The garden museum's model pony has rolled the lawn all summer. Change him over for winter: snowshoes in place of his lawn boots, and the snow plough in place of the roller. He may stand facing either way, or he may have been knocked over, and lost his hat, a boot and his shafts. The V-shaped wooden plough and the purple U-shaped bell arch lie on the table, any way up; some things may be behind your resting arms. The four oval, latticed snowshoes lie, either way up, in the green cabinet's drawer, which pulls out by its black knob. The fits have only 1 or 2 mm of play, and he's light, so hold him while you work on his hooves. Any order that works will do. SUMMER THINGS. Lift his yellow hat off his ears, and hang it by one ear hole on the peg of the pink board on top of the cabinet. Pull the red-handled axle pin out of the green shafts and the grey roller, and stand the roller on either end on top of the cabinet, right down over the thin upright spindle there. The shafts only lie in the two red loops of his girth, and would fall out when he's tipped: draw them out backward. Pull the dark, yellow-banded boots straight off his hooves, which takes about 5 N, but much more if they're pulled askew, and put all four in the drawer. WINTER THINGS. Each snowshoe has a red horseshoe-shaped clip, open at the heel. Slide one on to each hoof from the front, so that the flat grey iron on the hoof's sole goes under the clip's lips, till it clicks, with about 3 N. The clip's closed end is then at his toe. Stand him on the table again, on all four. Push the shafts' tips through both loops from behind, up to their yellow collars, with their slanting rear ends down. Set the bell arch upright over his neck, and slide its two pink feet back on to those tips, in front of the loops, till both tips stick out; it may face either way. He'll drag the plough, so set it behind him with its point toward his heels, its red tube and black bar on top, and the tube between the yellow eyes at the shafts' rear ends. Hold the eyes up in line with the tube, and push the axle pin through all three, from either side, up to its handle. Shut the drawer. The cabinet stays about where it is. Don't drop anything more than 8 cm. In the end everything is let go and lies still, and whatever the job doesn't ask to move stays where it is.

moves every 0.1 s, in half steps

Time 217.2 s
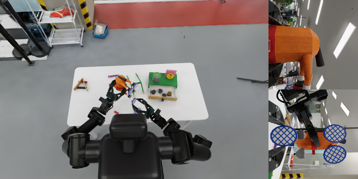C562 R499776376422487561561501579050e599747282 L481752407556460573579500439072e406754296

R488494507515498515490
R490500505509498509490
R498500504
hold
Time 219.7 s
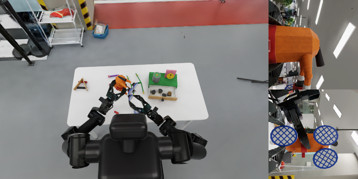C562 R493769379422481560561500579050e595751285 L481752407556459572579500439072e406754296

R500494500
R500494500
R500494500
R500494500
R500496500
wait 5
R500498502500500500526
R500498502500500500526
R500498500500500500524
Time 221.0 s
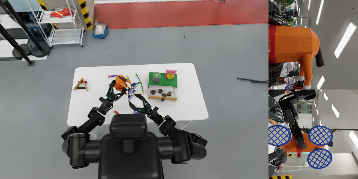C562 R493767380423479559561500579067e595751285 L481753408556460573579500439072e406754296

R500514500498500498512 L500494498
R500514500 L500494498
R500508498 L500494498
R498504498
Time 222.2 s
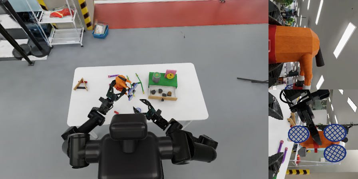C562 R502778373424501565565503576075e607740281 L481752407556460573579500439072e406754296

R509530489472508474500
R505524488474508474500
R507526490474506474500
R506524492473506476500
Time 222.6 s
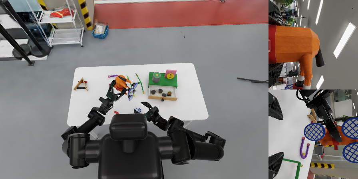C562 R504786371431530566571506571075e614732283 L481752407556460573579500439072e406754296

R506522496473508476500
R504522494474508474500
R504520496476506474500
R504520498475506476500
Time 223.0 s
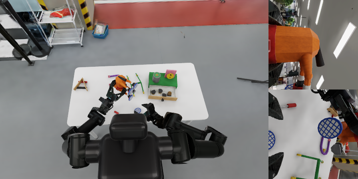C562 R507794368443556561576507565075e614731288 L481752407556460573579500439072e406754296

R504522500475508476500e470532534
R504522502476508474500e459542540
R504522504476508474500
R505520508477508477500
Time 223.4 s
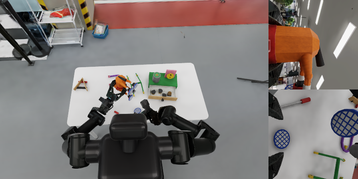C562 R508800366457575551580505560075e607737295 L481752407556460573579500439072e406754296

R505518508481508481500
R503514508485506485500
R502512506487504489500
R502512504489504489500
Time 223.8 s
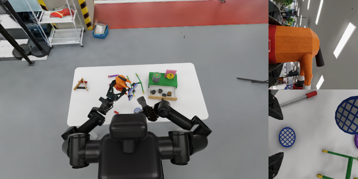C562 R510804366470586542583502555075e598743303 L481752407556460573579500439072e406754296

R504512502489504489500
R502512502491504491500
R504510504493504492500
R502512498491502491500
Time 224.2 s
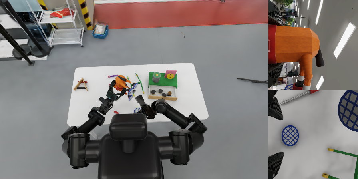C562 R510807365477590536585501553075e594744307 L481752407556460573579500439072e406754296

R500506500494502496500
hold
hold
hold
R496512506
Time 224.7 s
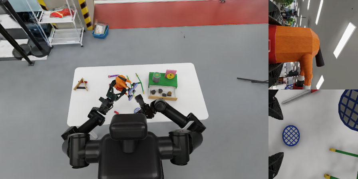C562 R510808366478591534585500553075e592745309 L481752407556460573579500439072e406754296

R493526512
R491538513
R489542513
R489538511
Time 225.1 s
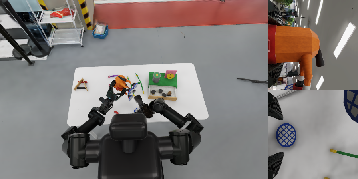C562 R509815369478591535585500553075e590746309 L481752407556460573579500439072e406754296

R491532509
R496520508
R496512504
R498504504
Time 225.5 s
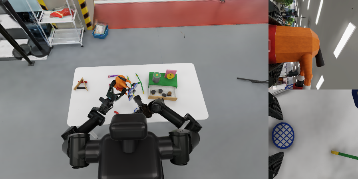C562 R508819370478591535585500553075e588747310 L481752407556460573579500439072e406754296

hold
R500500502500500500460
R500500500500498500460
R498500500500498500460
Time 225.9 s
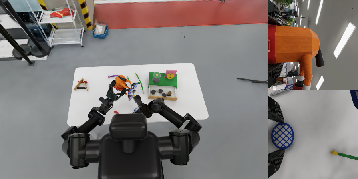C562 R508819370478591534585500553062e588747310 L481752407556460573579500439072e406754296

R500500500500500498460
R500500500500500500460
R498500500500500500460
R504482498
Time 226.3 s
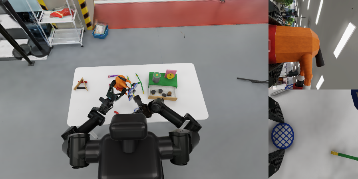C562 R508819370479592534585500553062e588747310 L481752407556460573579500439072e406754296

R504464494
R504434494
R508414493
R506424498
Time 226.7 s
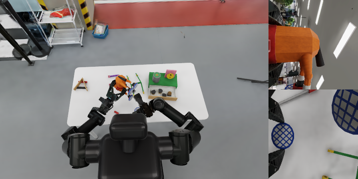C562 R509806367479592534585500553062e590745311 L481752407556460573579500439072e406754296

R506444502
R502472500
R502490504
hold
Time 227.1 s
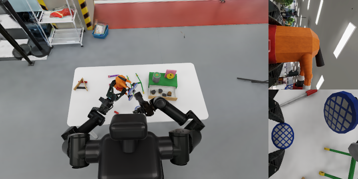C562 R509801367479591534585500553062e591744312 L481752407556460573579500439072e406754296

hold
R502492502499504508490
R504486504501508516490
R511478509503514522490
R512474507500516528490
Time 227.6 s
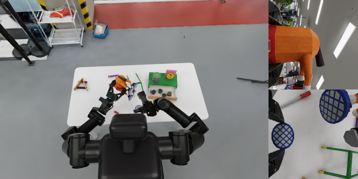C562 R510798368469588536587511547062e596743306 L481752407556460573579500439072e406754296

R513472509500518530490
R515470509502520532490
R516470507502520532490
R516472505500520532490
